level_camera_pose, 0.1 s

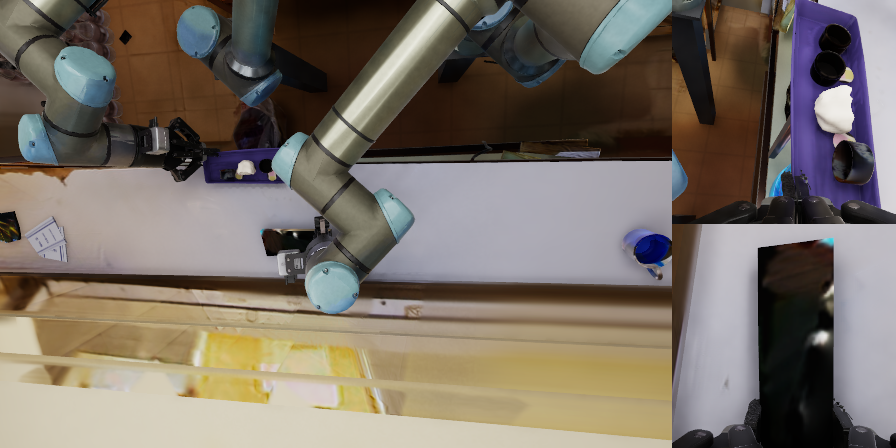R -199 825 -240, -29 96 -6, -9 3 100, 48. L -435 805 -53, 48 87 -13, 11 -20 -97, 2. Camera 1177, -19 95 -23, 98 20 0
R450706190471596494491503600048 L391701237548587487511480403002

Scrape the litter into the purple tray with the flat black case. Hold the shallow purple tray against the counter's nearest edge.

R450708190471596495492503600008 L392702225548586486511479403000
